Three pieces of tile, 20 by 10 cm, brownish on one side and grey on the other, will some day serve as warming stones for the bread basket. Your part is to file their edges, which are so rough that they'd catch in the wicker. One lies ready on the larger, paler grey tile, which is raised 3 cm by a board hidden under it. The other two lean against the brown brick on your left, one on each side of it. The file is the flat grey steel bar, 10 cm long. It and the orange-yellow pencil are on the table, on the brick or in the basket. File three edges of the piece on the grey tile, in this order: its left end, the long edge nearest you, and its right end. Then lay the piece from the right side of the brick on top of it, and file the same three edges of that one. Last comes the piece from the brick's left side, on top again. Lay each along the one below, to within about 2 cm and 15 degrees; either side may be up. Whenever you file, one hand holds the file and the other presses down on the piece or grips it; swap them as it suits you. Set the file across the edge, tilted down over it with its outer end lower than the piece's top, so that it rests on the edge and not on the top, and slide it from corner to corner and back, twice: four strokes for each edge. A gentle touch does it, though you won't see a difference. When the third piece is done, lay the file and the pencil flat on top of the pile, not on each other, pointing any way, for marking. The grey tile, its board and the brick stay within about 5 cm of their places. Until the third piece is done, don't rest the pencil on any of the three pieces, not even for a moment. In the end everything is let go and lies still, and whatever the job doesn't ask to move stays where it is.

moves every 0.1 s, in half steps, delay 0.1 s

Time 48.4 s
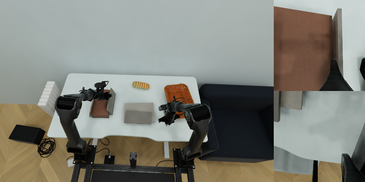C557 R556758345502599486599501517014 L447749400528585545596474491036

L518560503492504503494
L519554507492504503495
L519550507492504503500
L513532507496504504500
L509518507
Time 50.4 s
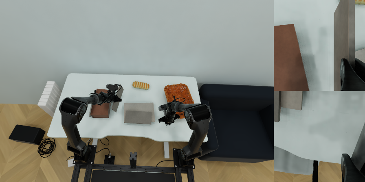C557 R556758345502599486599501517014 L467744394529581551592491463008

L576494446536568551493
L568496443538566551493
L563498439538564551493
L561502437540564549493
L563500437544566547493
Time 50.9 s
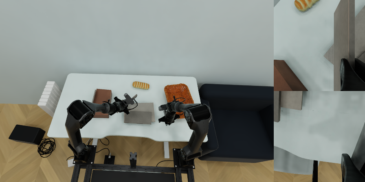C557 R556758345502599486599501517014 L484745381530577556558532425008

L567496435547566540493
L573492432551568536493
L573488432550566528493
L573486434550562522493
L549504460537540511493
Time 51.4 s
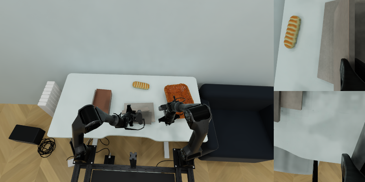C557 R556758345502599486599501517014 L500747365540569560506564423008

L525522486524520502493
L506516504512506497493
L499502508508500495493
L499488508508500495493
L497482510508498495493
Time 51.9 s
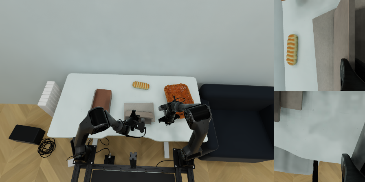C557 R556758345502599486599501517014 L505752360546565561491571430008

L497482510508498495493
L497484510506498496493
L499486508506498498493
L500488506
L500490504
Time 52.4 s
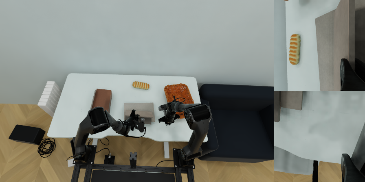C557 R556758345502599486599501517014 L504751361546563562492573432008

L500492502
L500494502
hold
hold
hold
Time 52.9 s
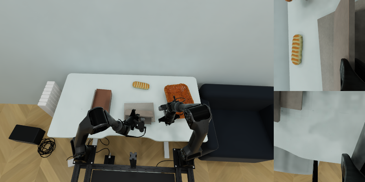C557 R556758345502599486599501517014 L505750362546562563492574433008

hold
hold
hold
L496518496498500500493
L491536493496500502493
L491534493496498502514
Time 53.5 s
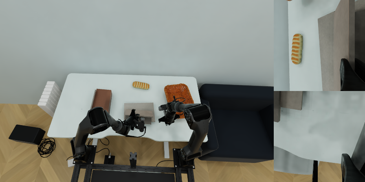C557 R556758345502599486599501517014 L504751362546562563494573432008

L493530492496500504511
L495528488498502502517
L497536482496502504510
L496546478496502504511
L494554476496502504507
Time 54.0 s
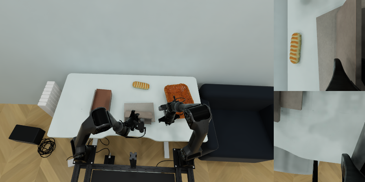C557 R556758345502599486599501517014 L504753361546562564495574433029

L494554480496502504505
L495552482
L493546485
L493542487
L493534487
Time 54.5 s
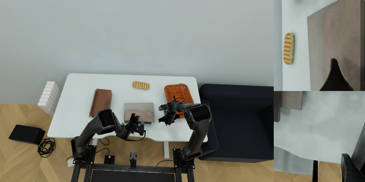C557 R556758345502599486599501517014 L504760358546562564494574433035

L491528483
L490524479
L490526473494500504500
L487526467494500504500
L487526463494498504500
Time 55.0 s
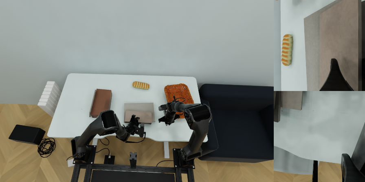C557 R556758345502599486599501517014 L505761356547561564494574433035

L483498459492496503500
L478472454488494503500
L468482470465480495500
L461502489445470486500
R471496510496504500500 L446524498422454480500
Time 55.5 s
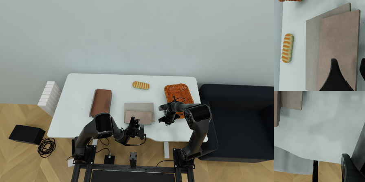C557 R556758345502599486599501517014 L504755350547563562502569428035

R440494523494510502500 L434530501408444477500
R388490533488518503500 L423528494404438477500
R352488528482522503500 L415524489402434481500
R330494507476524502500 L390526482407426491500
R323502490474524502500 L370530480410420501500
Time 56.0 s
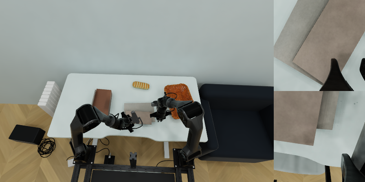C557 R539757352499598483600503508014 L492755354539584538548516414035

R327518467474524500500 L378530473426430508500
R387516469480516500500 L388528475443438518500
R391522460480516498500 L366526476448436530500
R405522461482512497500 L360524481457438535500
R404522457484512497500 L364518484465442535500
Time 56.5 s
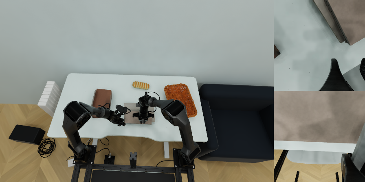C557 R510760349495596471600503495014 L469758354521596516585490448035

R437512465486508497500 L413514485476464524500
R468506476490504497500 L450512482483482517500
R489502485494502498500 L472510480489494511500
R495500490 L481508481491498509500
R495500490 L483508483490500507500
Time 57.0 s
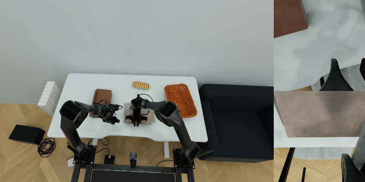C557 R500762345495594467600502491014 L457759354509599510594495468035

R495500490 L483510483490500507500
R497500492 L487508485492500507500
R498500494 L489506489494500504500
L493506492
L496506494
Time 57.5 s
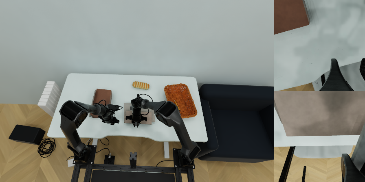C557 R500762344495594466599501490014 L456759353507599508594496467035

L498506496
L498504496
hold
hold
hold
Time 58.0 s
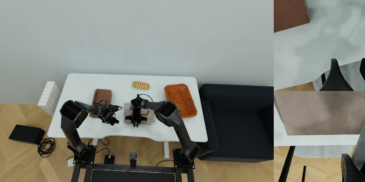C557 R500762344495594466599501490014 L455759352507600507595496468035

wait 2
R502518498
R504536494498498498500
R504540496
R502538498
R500522502504498502519
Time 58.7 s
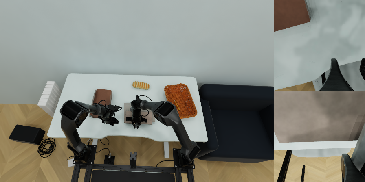C557 R501766343497593463599499490014 L455759352506600507595496468035

R498512502504498502519
R500508502502498502510
R502506500
R502506502
R504506502
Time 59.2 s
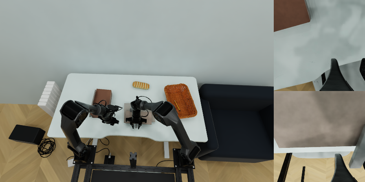C557 R500768343496593464600500490031 L455759352506600507595496468035

R504474506502500502500
R505442510
R533430532499496512500
R562430551494490521500
R602444576493482535500 L535502507500496502500
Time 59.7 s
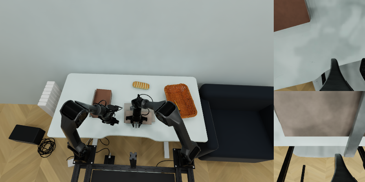C557 R502762346493593464600504492031 L455759352506600507595496468035

R625456583492476547500 L569504513500494502500
R637474582500472556500 L623502515502484502500
R640488577509470562500 L659500512506480502500
R617494559516474555500 L678500494508474499500
R592498543518480545500 L679500478510470499500
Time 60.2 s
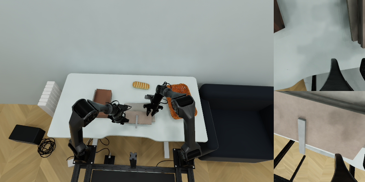C557 R528757364467587462592538506031 L475761353503600508597499476035

R552500518510488527500 L648498468510472497500
R520498500503492514500 L618496467510476497500
R504498494498496506500 L569496479506486498500
R499496490 L535494491504492498500
R499496490 L516494499
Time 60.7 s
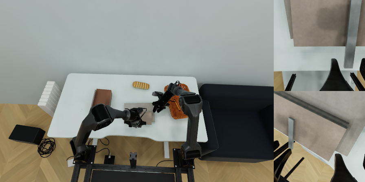C557 R537757369457584466585550515031 L499763348502599514600500491035

R499498490 L512492503
R500498494 L512492503
L512492501
L510494501
L508496499
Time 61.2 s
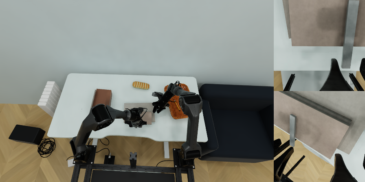C557 R537757368456583465585551515031 L499762348502599514600499492035

L504496502
hold
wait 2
L502522496500502500495
L501544492500504502495
L501554492500504502494
